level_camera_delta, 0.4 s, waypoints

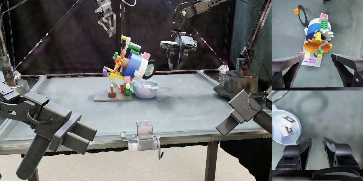R 167 236 1114, -12 99 -3, 98 12 17, 23. L -98 97 1099, 40 91 -5, 28 -18 -94, 58. Camera 369, 0 30 95, 100 0 0

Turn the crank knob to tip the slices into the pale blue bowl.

R500500500500500500501 L529495507521519489501
